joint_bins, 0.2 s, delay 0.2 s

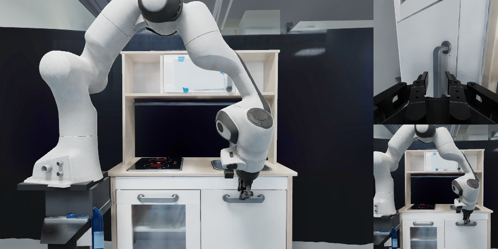R joints -7 42 4 -117 59 138 78, 532 77 177, -2 61 -79, -2 79 61, 28. Camera 371 -753 437, -4 100 -3, 100 4 0

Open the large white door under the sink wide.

128 128 128 128 128 128 128 84
